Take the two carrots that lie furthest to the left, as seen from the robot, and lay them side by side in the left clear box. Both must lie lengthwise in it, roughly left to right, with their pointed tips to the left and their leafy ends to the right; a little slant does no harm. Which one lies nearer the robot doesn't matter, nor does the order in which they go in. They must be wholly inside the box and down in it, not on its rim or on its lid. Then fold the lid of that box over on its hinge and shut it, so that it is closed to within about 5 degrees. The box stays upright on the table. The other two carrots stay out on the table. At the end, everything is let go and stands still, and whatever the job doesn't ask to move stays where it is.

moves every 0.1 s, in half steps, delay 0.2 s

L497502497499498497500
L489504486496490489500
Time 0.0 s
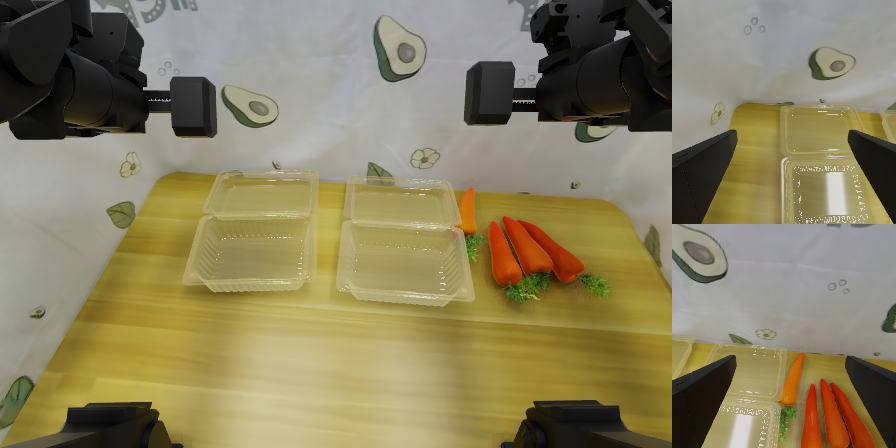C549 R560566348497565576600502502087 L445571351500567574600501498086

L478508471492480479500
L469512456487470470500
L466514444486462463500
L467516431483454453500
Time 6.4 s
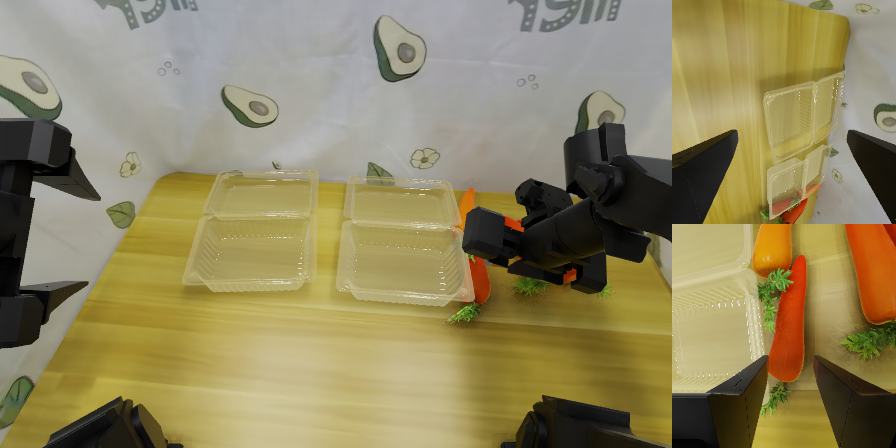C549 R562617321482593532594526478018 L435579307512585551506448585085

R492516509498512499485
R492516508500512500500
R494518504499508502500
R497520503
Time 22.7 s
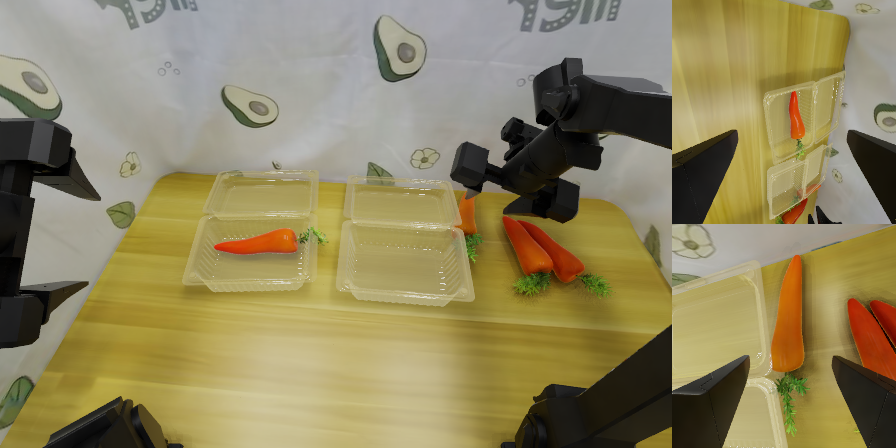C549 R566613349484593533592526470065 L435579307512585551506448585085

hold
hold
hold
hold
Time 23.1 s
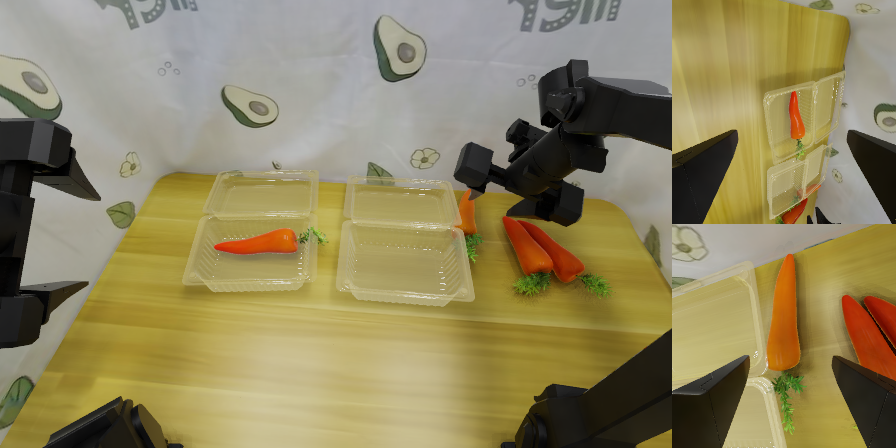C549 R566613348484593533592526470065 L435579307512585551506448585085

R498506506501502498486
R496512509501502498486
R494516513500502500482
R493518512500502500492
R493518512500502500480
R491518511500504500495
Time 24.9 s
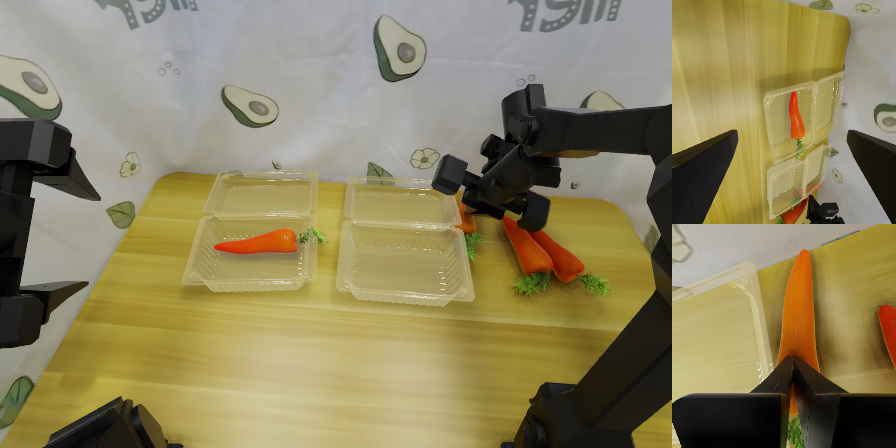C549 R561625356485592535591527468000 L435579307512585551506448585086

R521516487
R522516485
R522516484
R521516483
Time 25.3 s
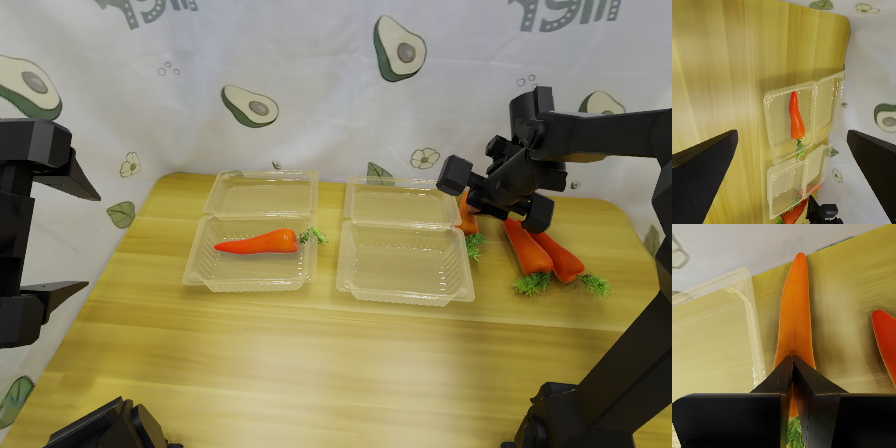C549 R565625355485592537590528468000 L435579307512585551506448586086

R522514484
R521514483
R520512485
R519510486
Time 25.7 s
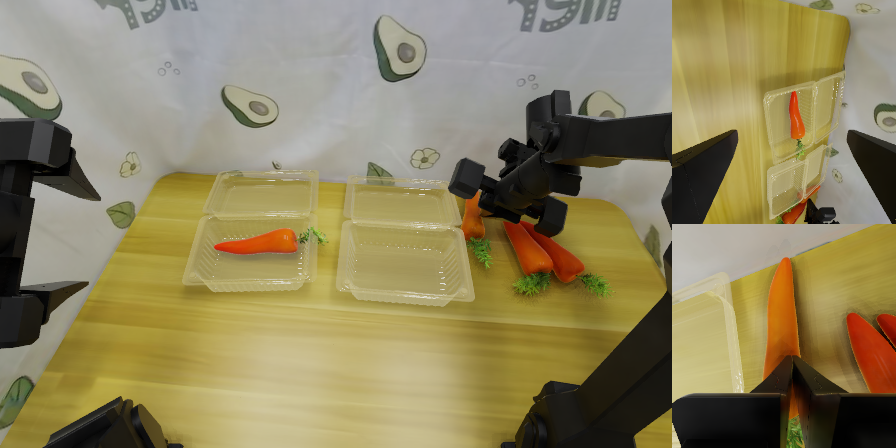C549 R570626354487592536591526467000 L435579307512585551506448586086

R516502489
R513490495
R505474498500502500514
R500462500500502500512
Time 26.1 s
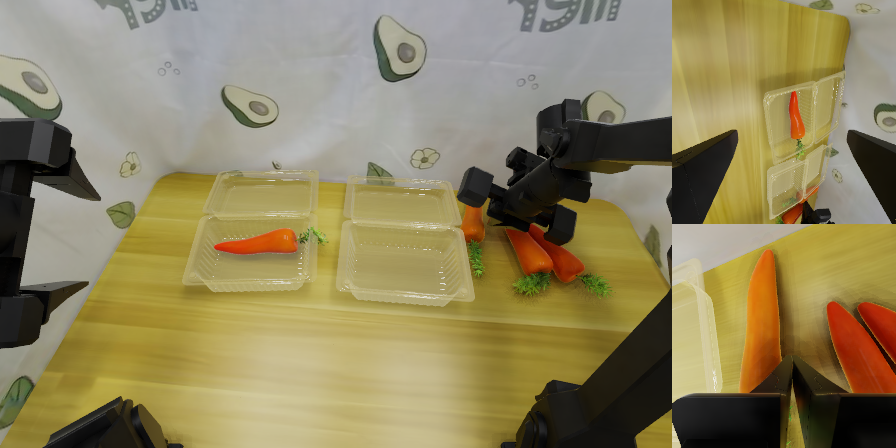C549 R572627351486593533590526466000 L435579307512585551506448585086

R495462502500500500531
R495470502500500500516
R495472502500500500529
R495472502500500500517
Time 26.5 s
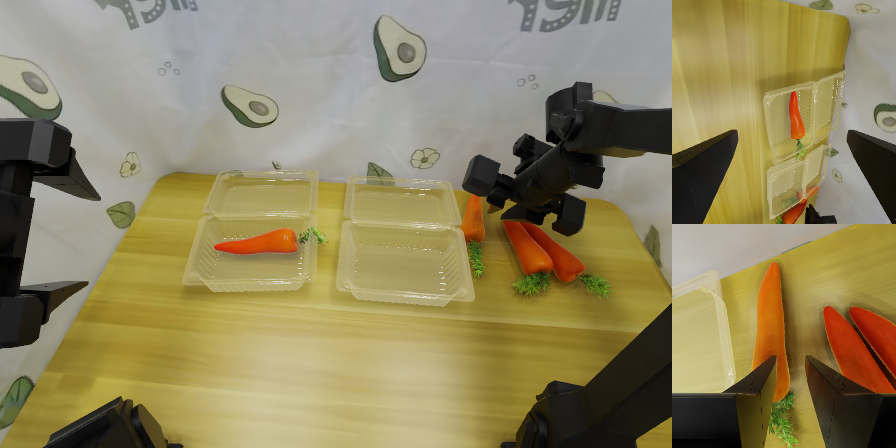C549 R572620351486593533590526466038 L435579307512585551506448585086

R495472502500500500529
R495474502501502498517
R495484502500502500509
R497494501
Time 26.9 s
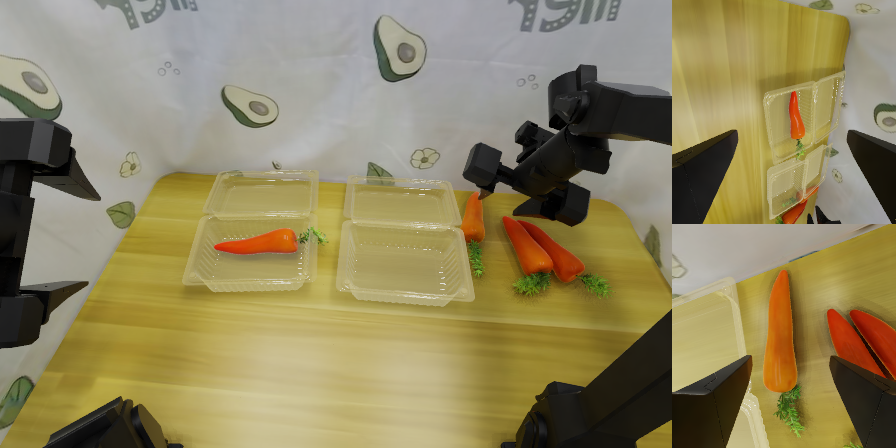C549 R571615351486593533590526466073 L435579307512585551506448585086

hold
hold
hold
hold
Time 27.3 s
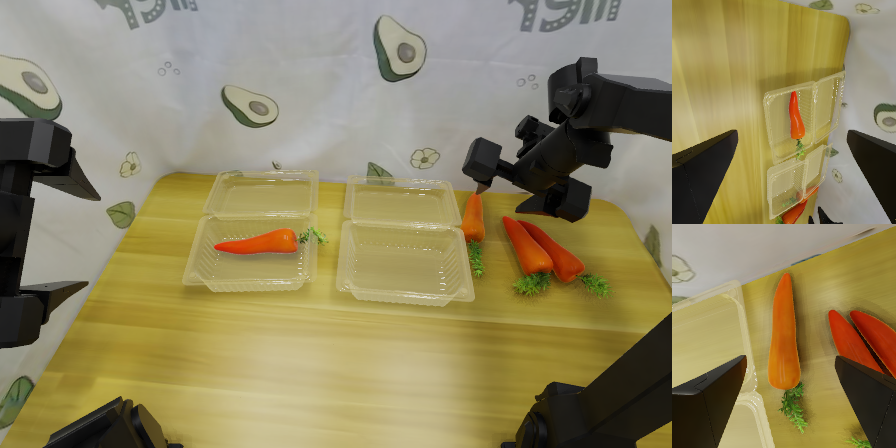C549 R571614352486593534590526466070 L435579307512585551506448585086

R498512499503500503489
R496524500504500506489
R496522500501502507500
R496522500502502505494
R495524502502502505489
R495522502502500505500
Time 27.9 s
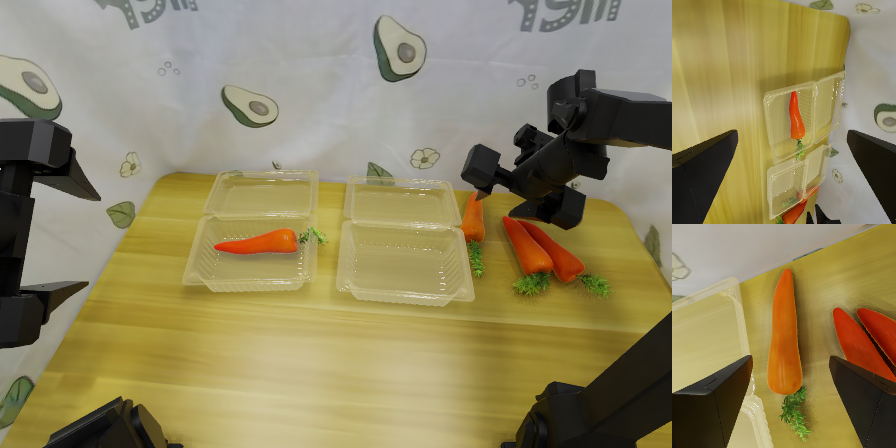C549 R570618352483592535589530466048 L435579307512585551506448586086

R497518503500500504500
R496520505500500504494
R496520505
R494518504
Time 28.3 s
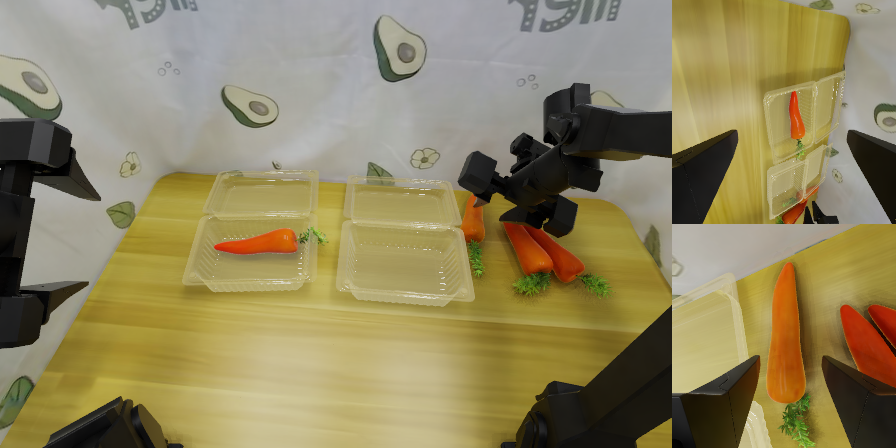C549 R569623352480591536588533466047 L435579307512585551506448586086

R496514505
R498514506
R498514506
R499508502
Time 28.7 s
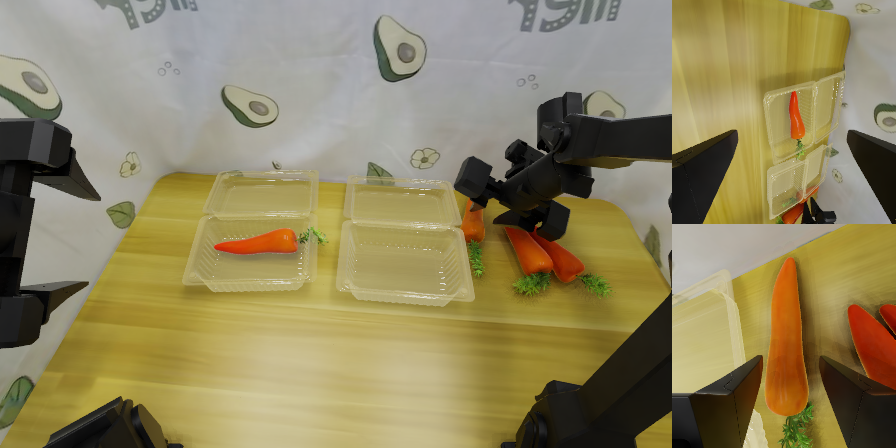C549 R568626353479591537588534466044 L435579307512585551506448586086

R499508502
R498508504
R498510504
R497510501
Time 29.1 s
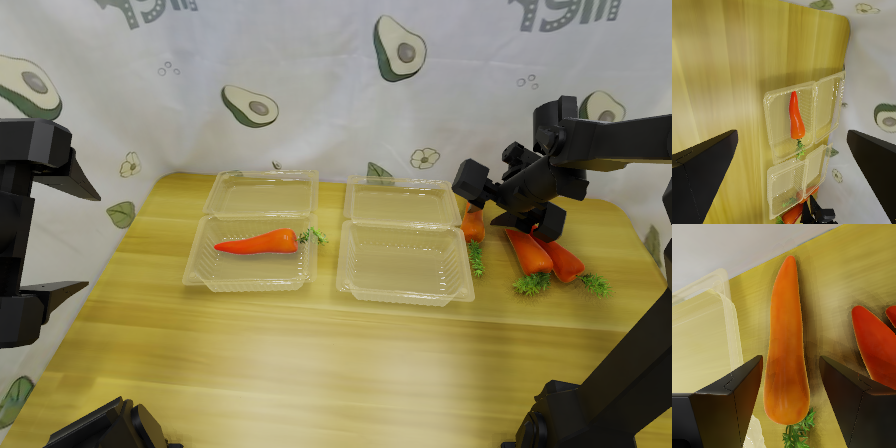C549 R568627354479591537588534466044 L435579307512585551506448586086

R498508504
R498510504
R501506503
R499506502
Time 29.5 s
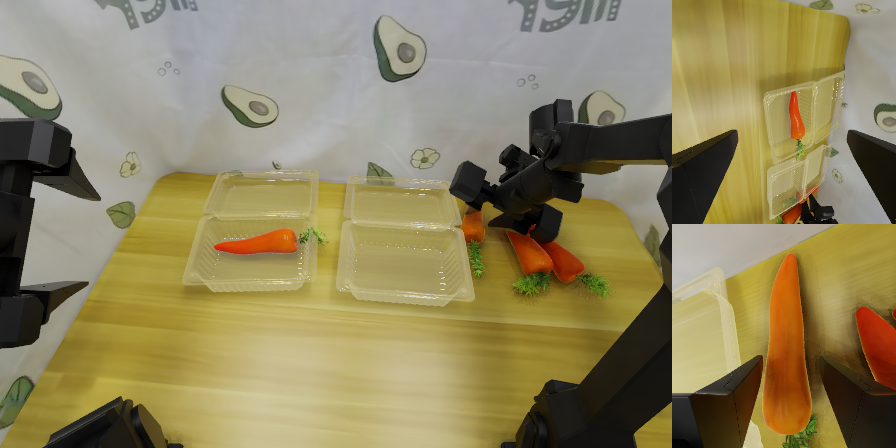C549 R567629355479591536588534466044 L435579307512585551506448586086

R497510503
R498510504
R498510504
R498510504
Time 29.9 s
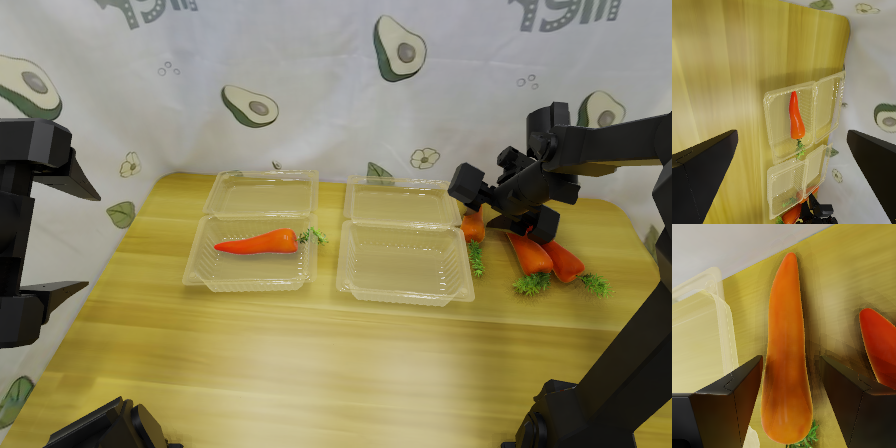C549 R567630355479591537588534466044 L435579307512585551506448586086

R499508502
R499504502
hold
hold
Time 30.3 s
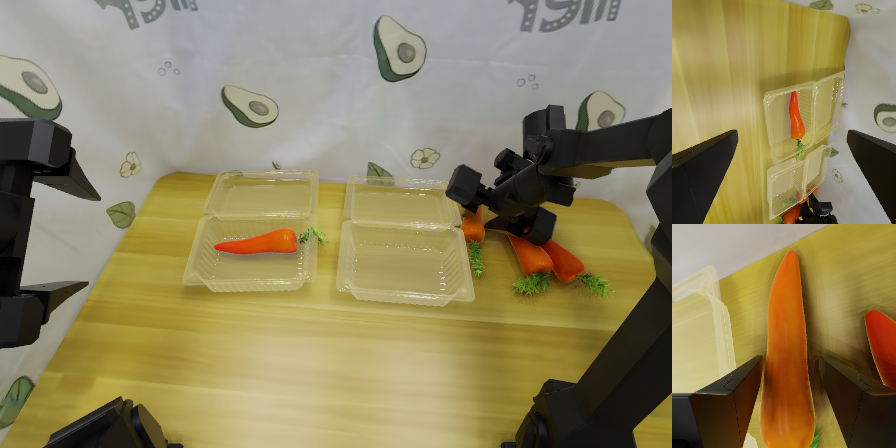C549 R567632356479591536588534466044 L435579307512585551506448586086

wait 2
R502500501502502501495
R500500500502500501495
R501502498500500500495
R500500500500500500495
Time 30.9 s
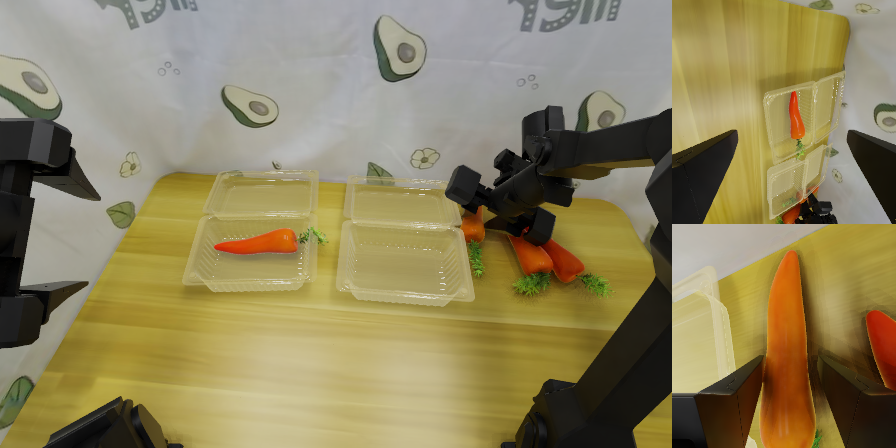C549 R567632356479590537587534465036 L435579307512585551506448585086

R500500500500500500495
R500498500500500500495
R500500500500500500495
R502500501500500500495
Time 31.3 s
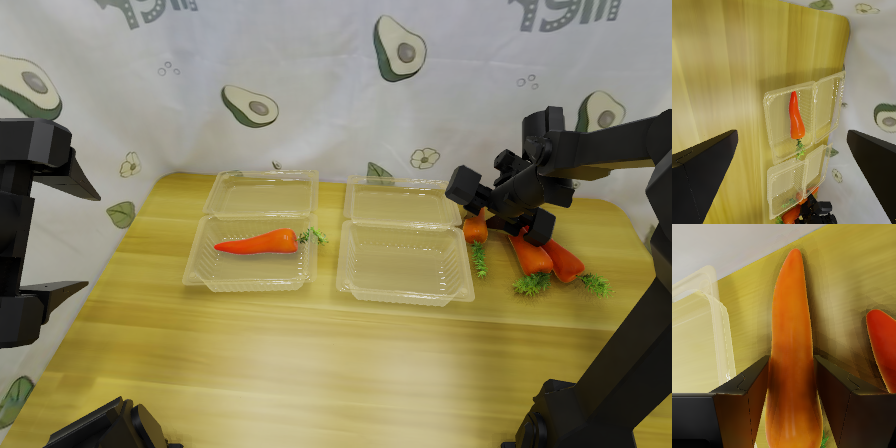C549 R567632356479591537587534465033 L435579307512585551506448585086

R509482493500502500495
R522464485500502500495
R519432491497502492495
R511408500493500482508
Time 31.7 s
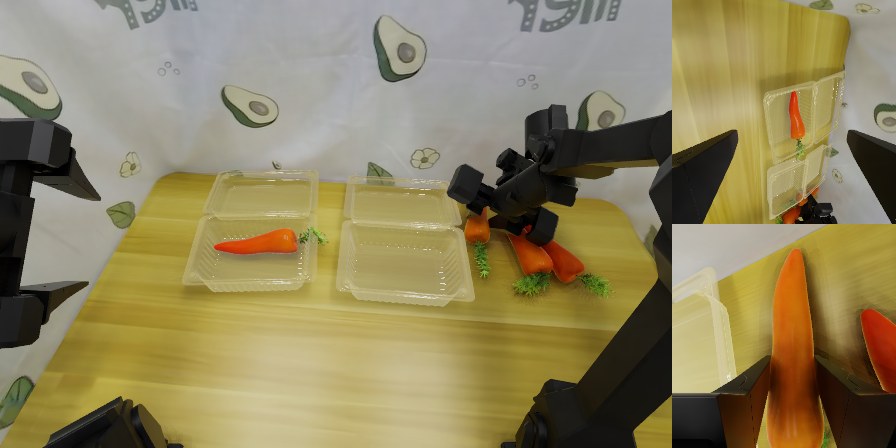C549 R569629354480591537587534464030 L435579307512585551506448586086

R500402509493500477500
R498412510493500477500
R497450507495500487500
R499484502498500495500
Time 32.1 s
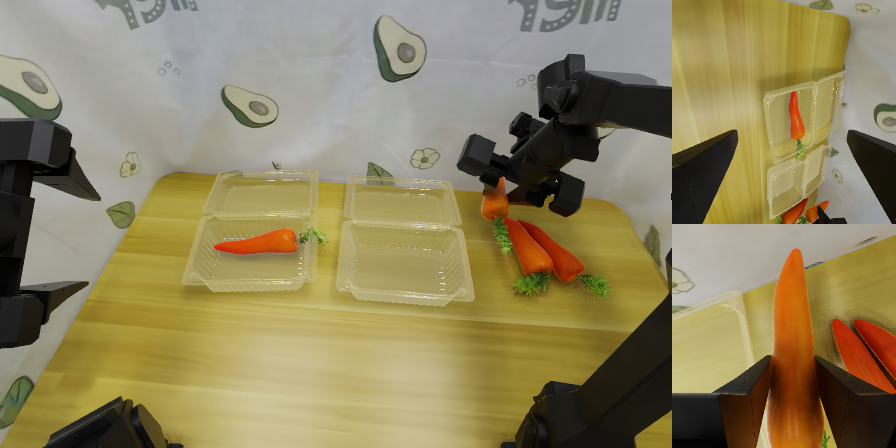C549 R570611356492594533591520463030 L435579307512585551506448586086

hold
hold
hold
hold
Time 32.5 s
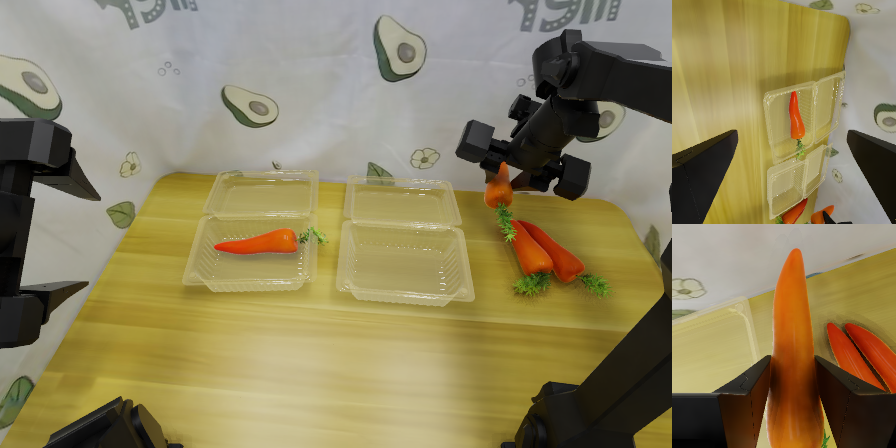C549 R570608356494595532591518463030 L435579307512585551506448586086

R491502500498494499500
R466502509498480499500
R427500516498460499500
R392496523501440498500
R361498518501424498500
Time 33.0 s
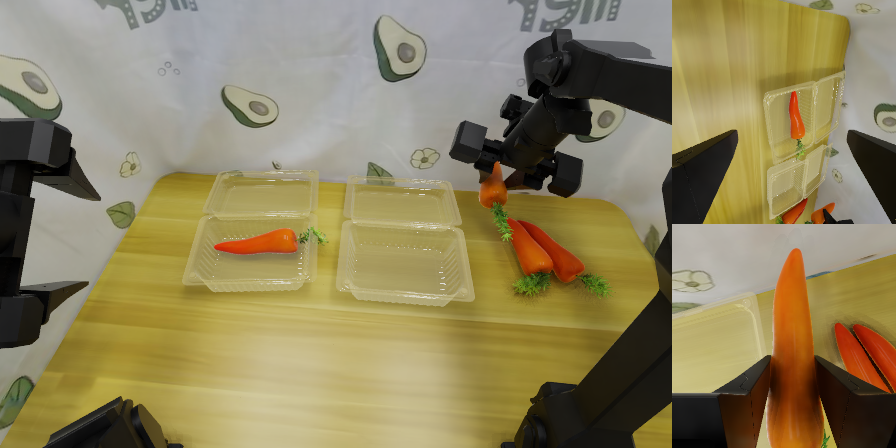C549 R563609358491595530595517475030 L435579307512585551506448585086

R336500507503412497500
R313500493505402498500
R303502475504396500500
R299502456506394501500
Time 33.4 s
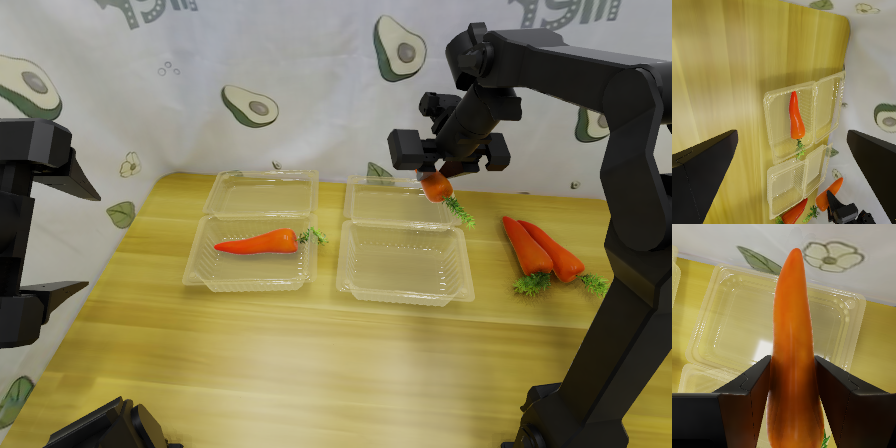C549 R532609361476595521593516533030 L435579307512585551506448586086

R302504433507394503500
R317504420508400506500
R333506408507406505500
R361504409506418507500
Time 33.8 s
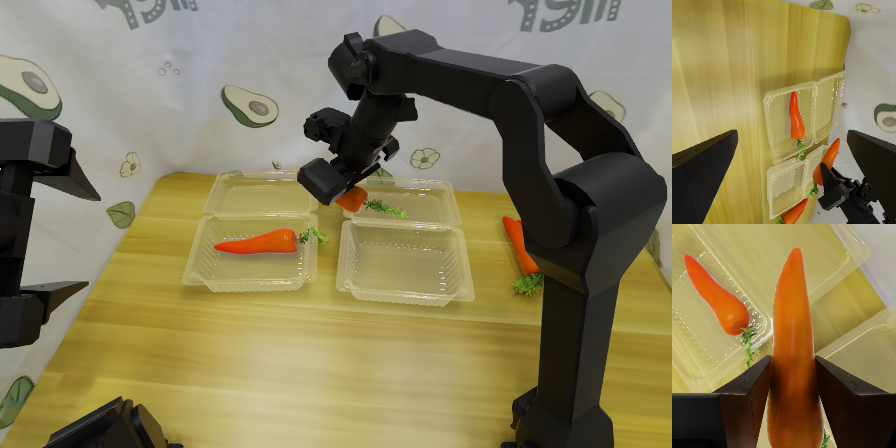C549 R489610348464593500540516590030 L435579307512585551506448586086

R389504414506432507500
R420502433506450507500
R455502458503470503500
R483500484502488501500
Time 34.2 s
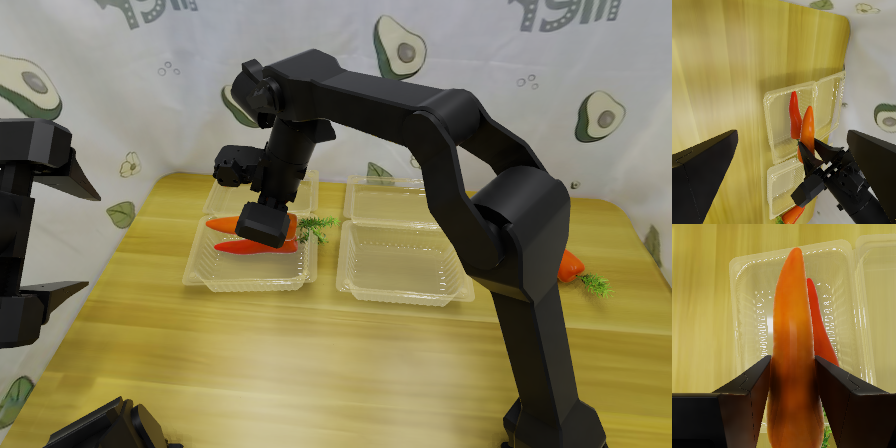C549 R469611334463592487499513599030 L435579307512585551506448586086

R496500498
hold
hold
hold
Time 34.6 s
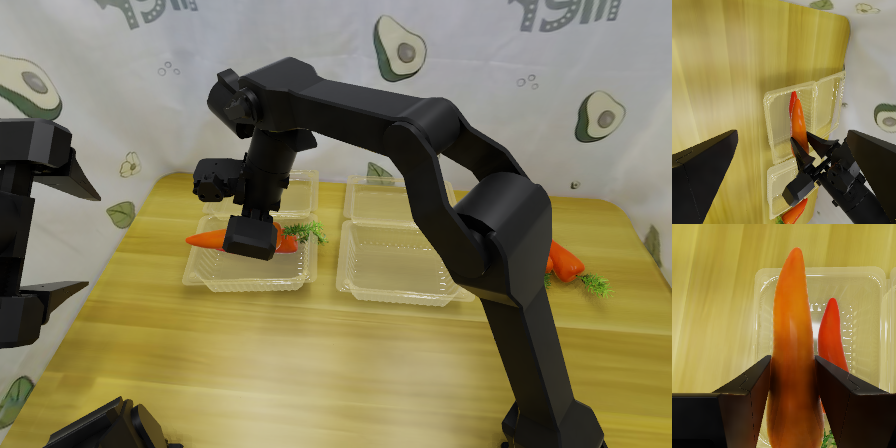C549 R466611332463592486494513599030 L435579307512585551506448586086

R504512500500500496500
R508522501500498491500
R507518503500498491500
R506518502500498491500
R506522501502498490500
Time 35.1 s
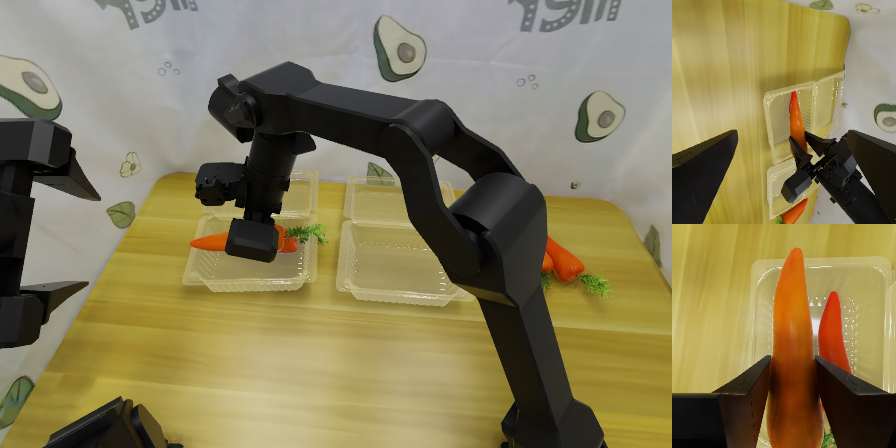C549 R468614333468593485495514599030 L435579307512585551506448586086

R506520502501500492500
R506522502501500494500
R506524502500500496500
R504528502
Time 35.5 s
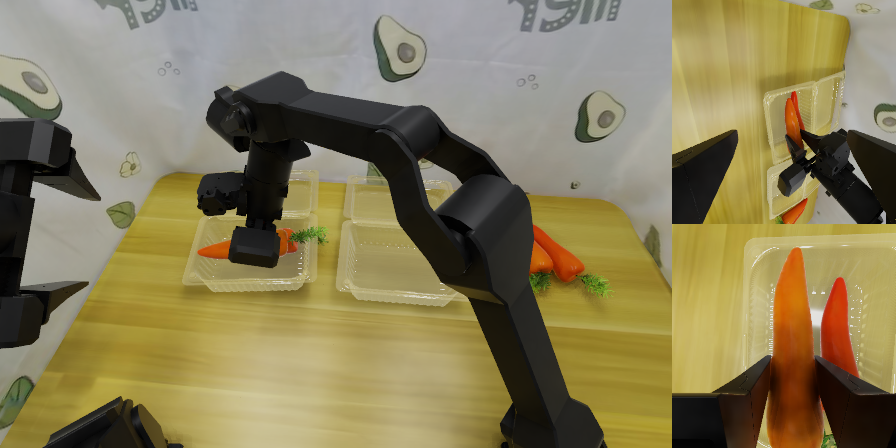C549 R468618332473595485494514599030 L435579307512585551506448586086

R502528501
R502528501
R502528501
R499526502
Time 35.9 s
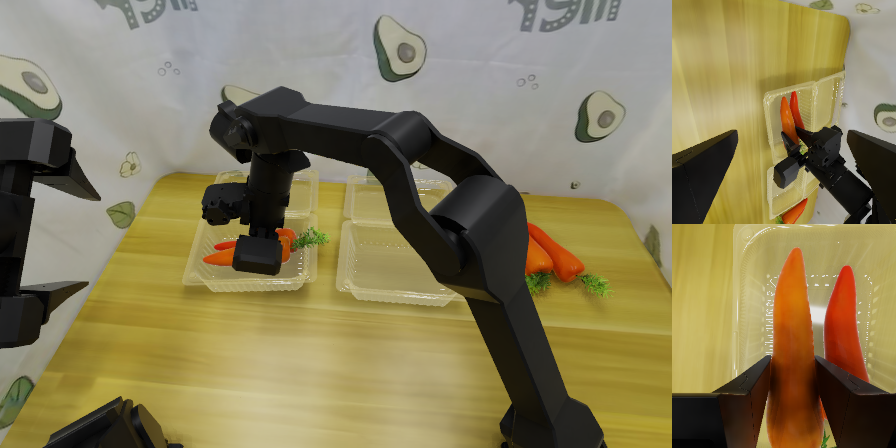C549 R469624332474595485495514599030 L435579307512585551506448586086

R500524500
R500516500501498498514
R502506501501498498510
hold
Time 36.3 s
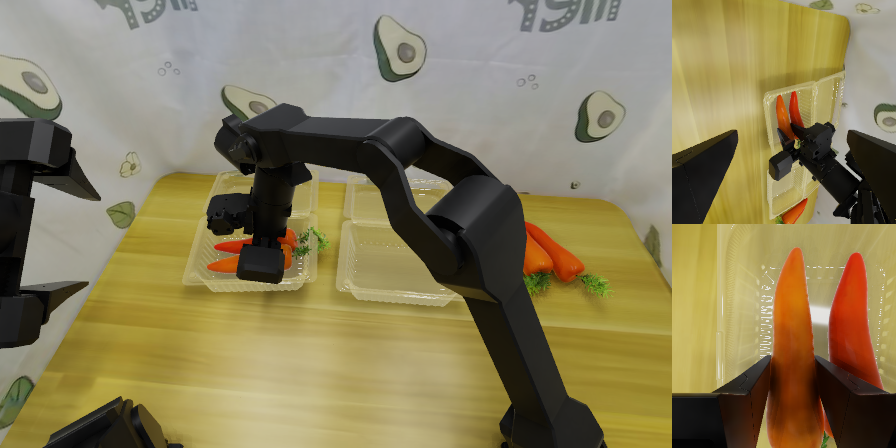C549 R469628333474596485495514599036 L435579307512585551506448586086

hold
hold
hold
hold
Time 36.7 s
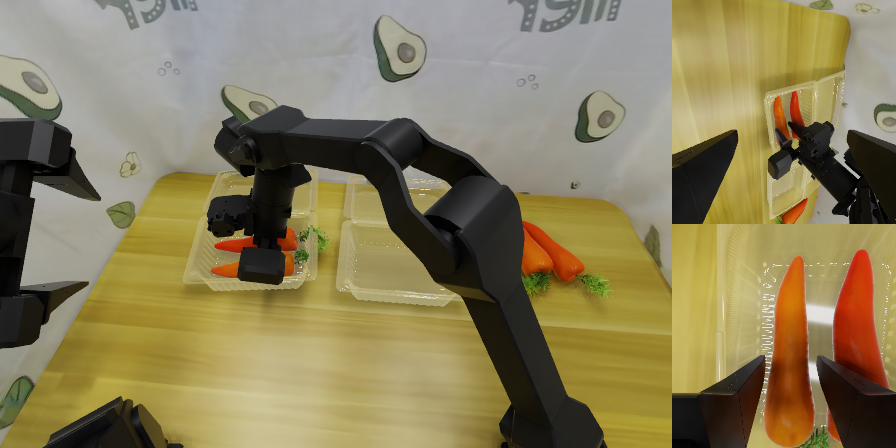C549 R469628333475596485494514599040 L435579307512585551506448586086

hold
R499480502
R497462501
R504444502500500500510
R509440500500502500510
R511446500500500500523
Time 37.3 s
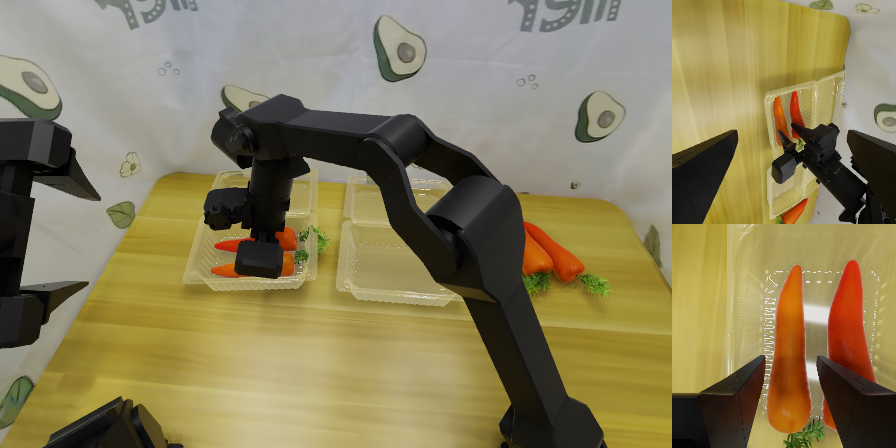C549 R469622333475596485494514599045 L435579307512585551506448586086

R513456501500500500517
R514460502500500500527
R515460500500500500515
R509476500500500500509
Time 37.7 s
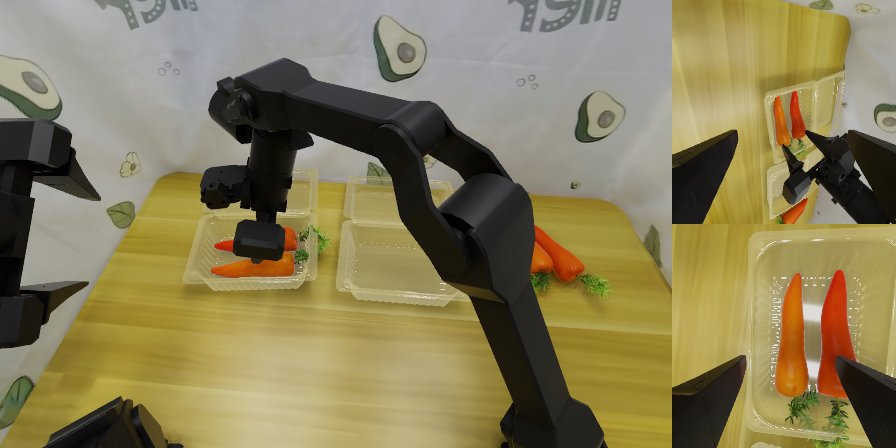C549 R472612333475596485494514599077 L435579307512585551506448586086

R503492499
hold
hold
hold
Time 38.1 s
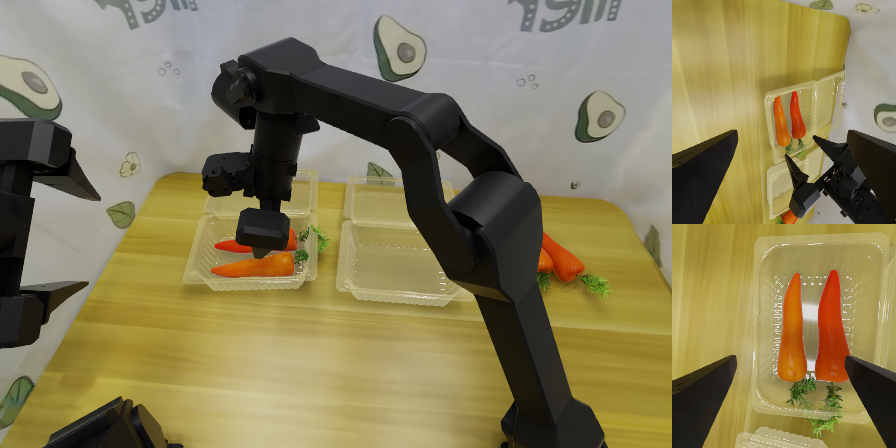C549 R473609333475596485495514599086 L435579307512585551506448586086

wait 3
R499500502
R501500507497508501500
R503498514497518501500
R506496522496528500500
R509496530494536499500
R509494534492542499500
R513496541489550500500
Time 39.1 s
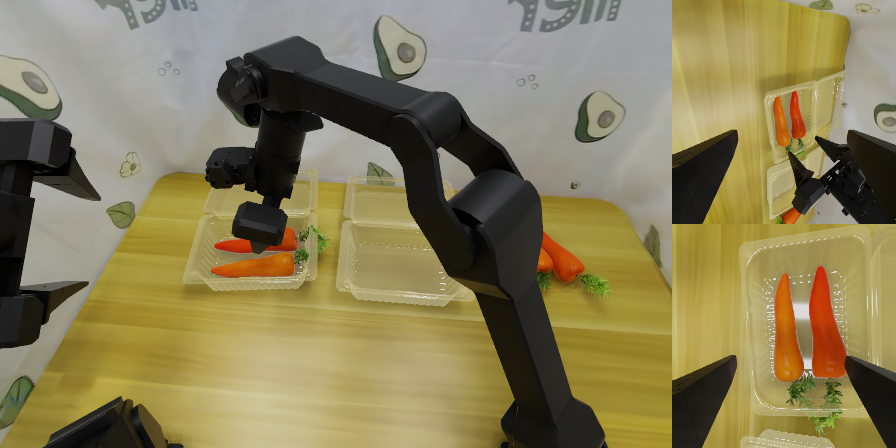C549 R474609337472595487511516598086 L435579307512585551506448585086

R514494543489554500500
R517494547488558502500
R517494551488560503500
R521494553488562503500
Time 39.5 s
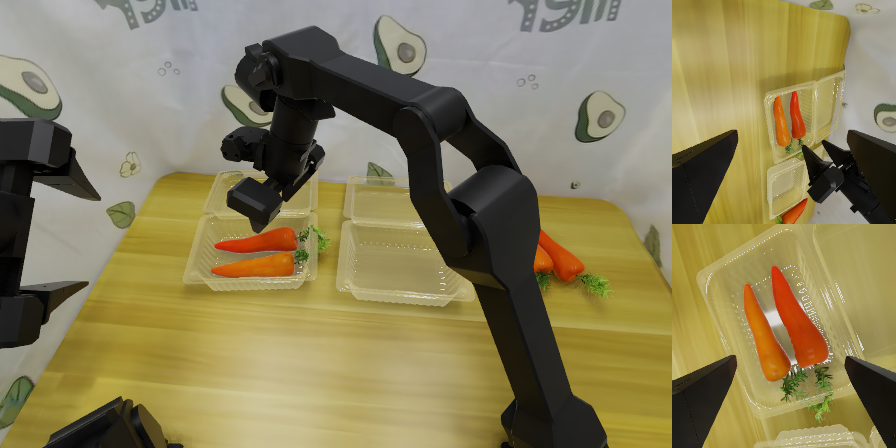C549 R477608345469595491545523586086 L435579307512585551506448585086

R521494551486562503500
R522494549485562504500
R525494548485562504500
R524494545487558505500
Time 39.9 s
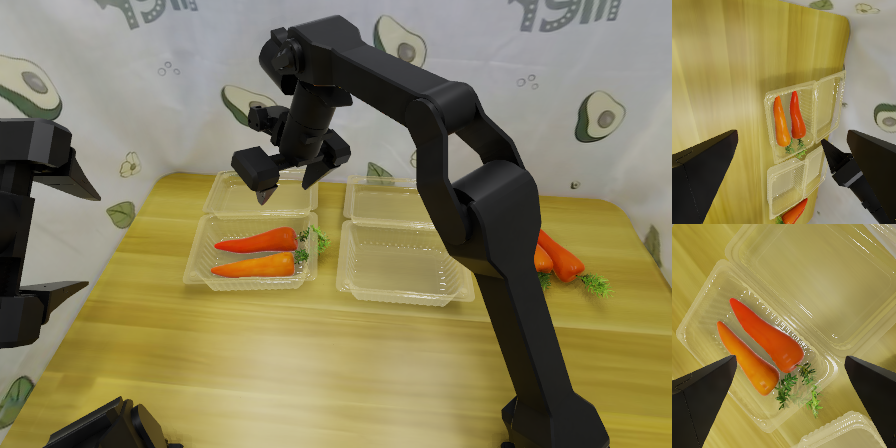C549 R482608354465594497576530557086 L435579307512585551506448585086

R525494543487554505500
R524496541487552505500
R522494536489546506500
R520496530491538505500
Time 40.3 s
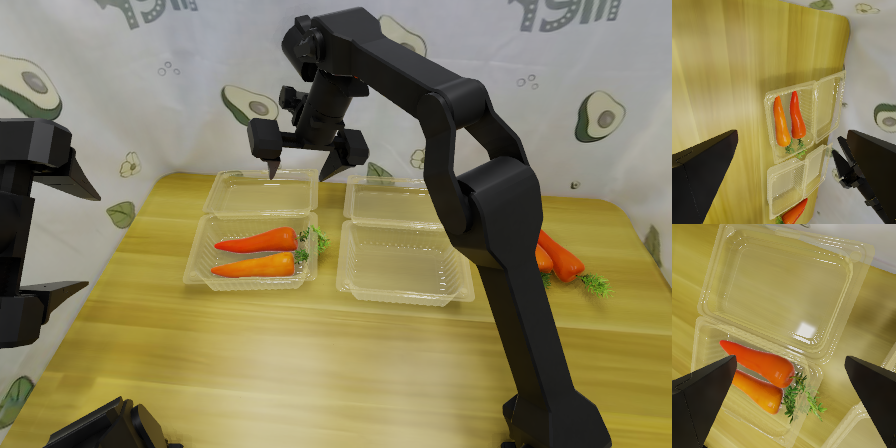C549 R487607362462593504591536521086 L435579307512585551506448585086

R517496525492532503500
R512498518494524504500
R507498509497514503500
R503498503
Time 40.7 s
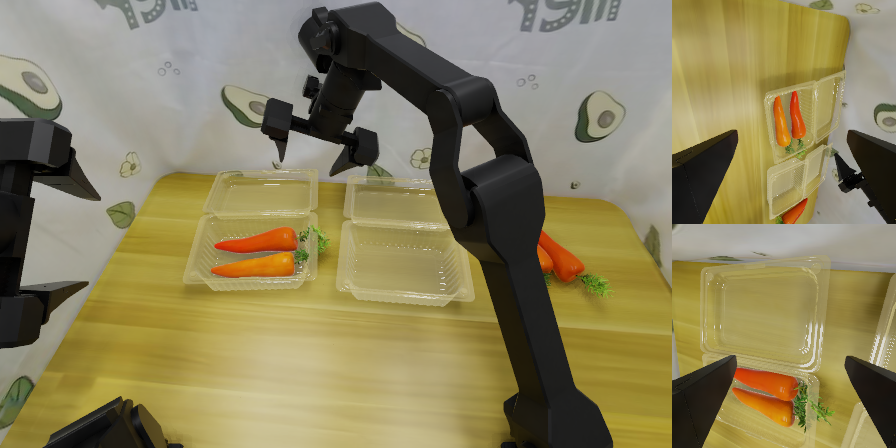C549 R490606367461592508592539497086 L435579307512585551506448585086

hold
hold
hold
hold
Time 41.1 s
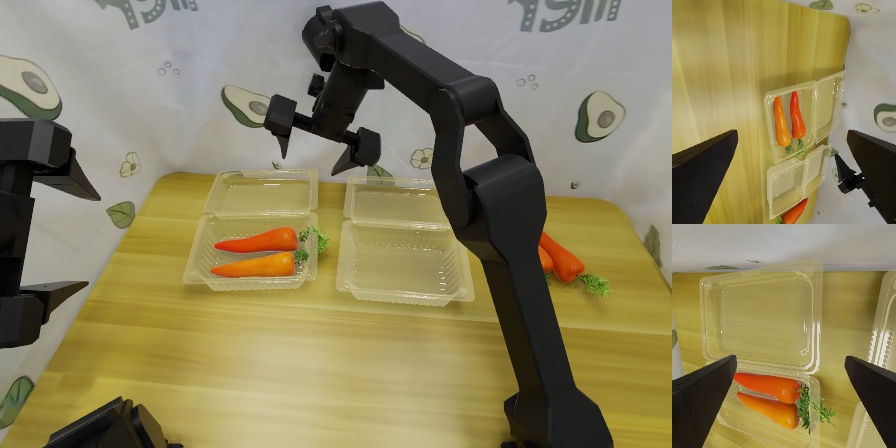C549 R490606367461592508592540495086 L435579307512585551506448585086

hold
L501510507496500498500
L506532522488498493500
L514564537478498486500
L527592544468496484500
L542612544461494485500
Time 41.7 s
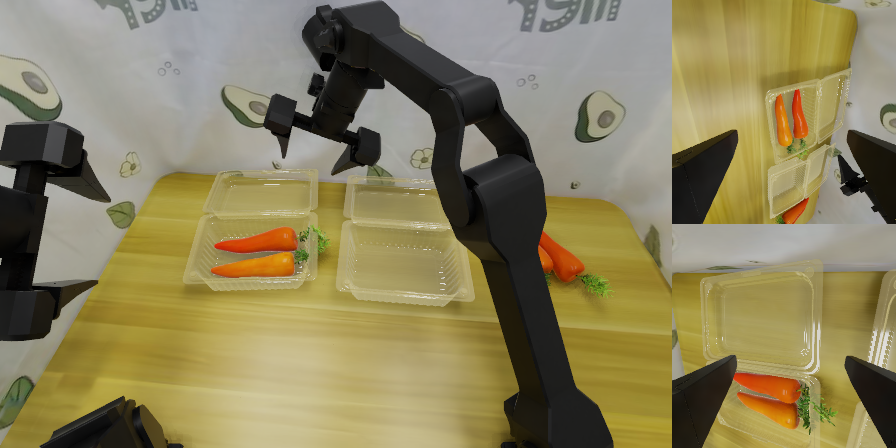C549 R490606367461592508592540495086 L436585311516588544503455589086

L553620534459494489500
L555612520463494495500
L547592507471496501500
L530558500481496503500
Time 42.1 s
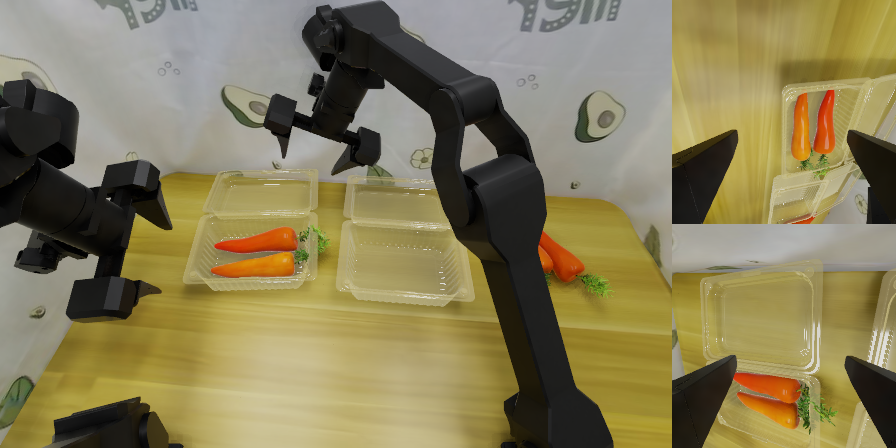C549 R490606367461592508592540495086 L446608318522596520497481598086

L512524498493498501500
L503504499
hold
hold
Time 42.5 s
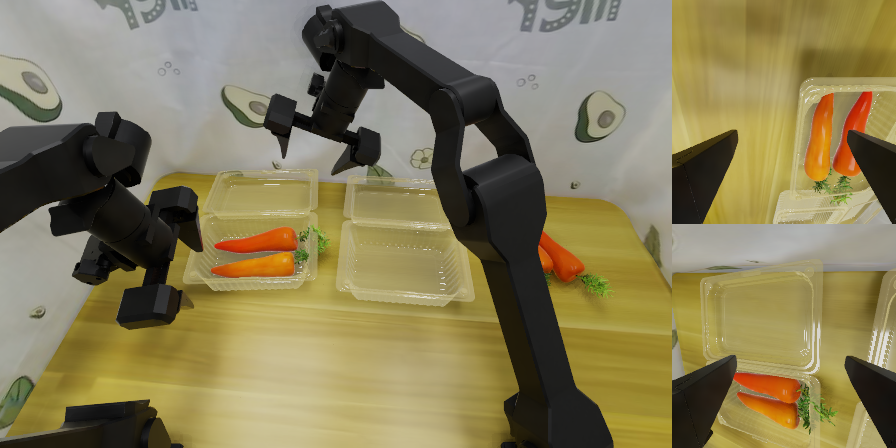C549 R490606367461592508592540495086 L450615317520597512496488599086

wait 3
R497508501 L502510505500500500483
R495518502 L503520508498502499483
R492522503 L504526511498502499475
R492520503 L504526511500502500492
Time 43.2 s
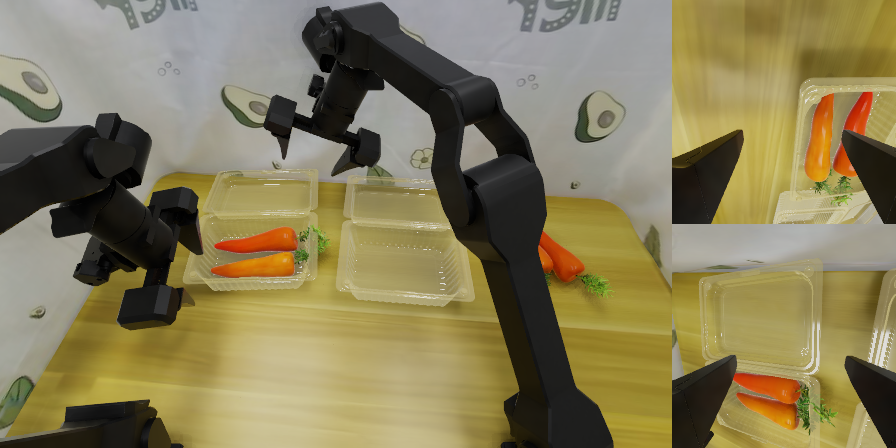C549 R490607367461592508592540495086 L450617318520597512496488599059

R493522501 L504528511500502500474
R493520501 L505528509499502502494
R495512502 L502516505499502502490
R495512502 L503516503500502500506
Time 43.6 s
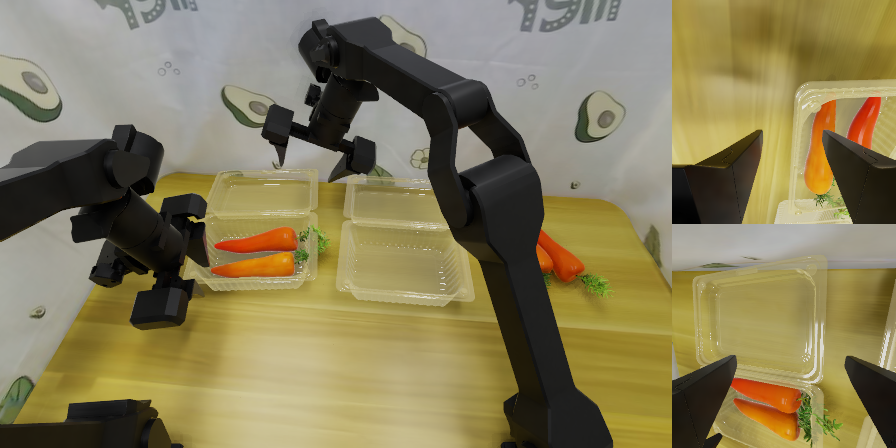C549 R488612368461592508592540495086 L451622320521597511498489599027

R495516502 L502520505500500500494
R493522501 L505524504
R492522503498502499500 L505524504
R492520503 L504514502500498500467
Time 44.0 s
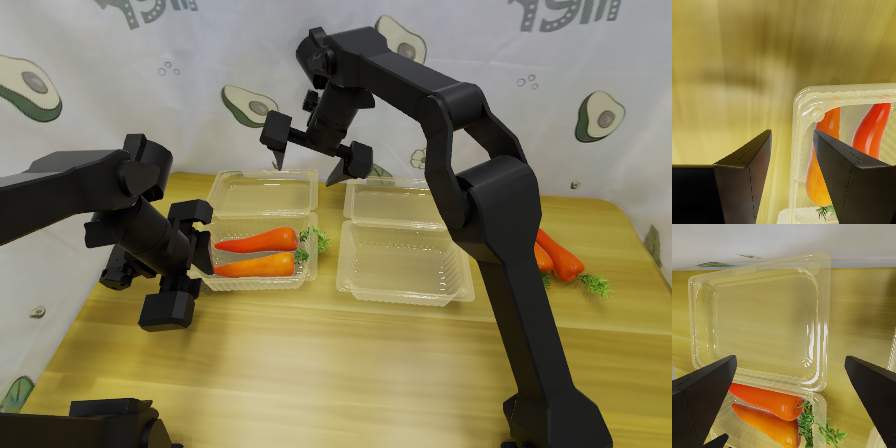C549 R487615368461592508592540495086 L452626321520597511499489599032

R492520503 L501506498500500500467
R491522500 L500500500500500500480
R493522501 L500500500500500500493
R492520503 L498500499500500500494
